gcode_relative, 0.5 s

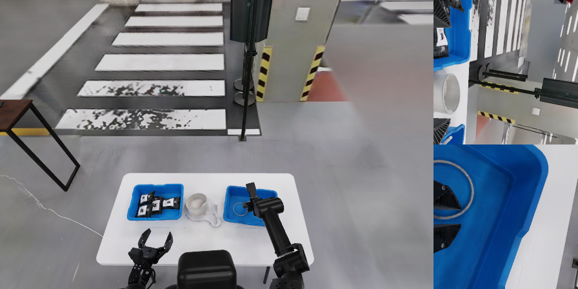R 597 -205 41, 49 14 -86, 27 -96 0, 22. L 365 244 241, 97 -21 -14, -19 -97 16, 108. Camera -65 -43 1342, 66 2 -75, 2 -100 -1

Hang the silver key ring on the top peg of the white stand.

T1 G91 G1 X0.2 Y-0.3 Z-13.3 A0.0 B0.0 C0.0 S22.1
